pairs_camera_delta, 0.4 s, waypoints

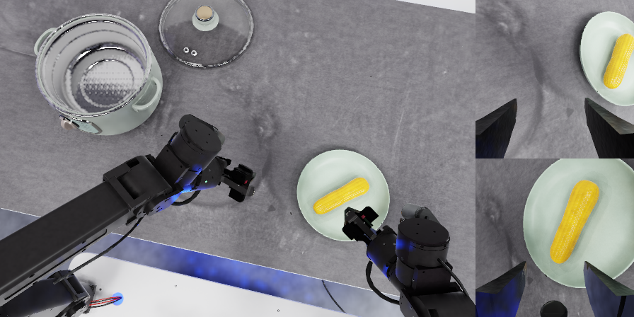R 222 116 678, -19 -36 91, 67 63 39, 51. L 2 21 693, 59 -4 81, 75 39 -53, 59. Camera 806, 0 -26 -96

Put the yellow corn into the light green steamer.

R: position x=+72 y=+66 z=-20 rotation rx=-13.0 ry=-6.4 rz=+14.5 grip=+1 | L: position x=+137 y=+38 z=+11 rotation rx=+9.0 ry=-11.2 rz=+25.6 grip=+1
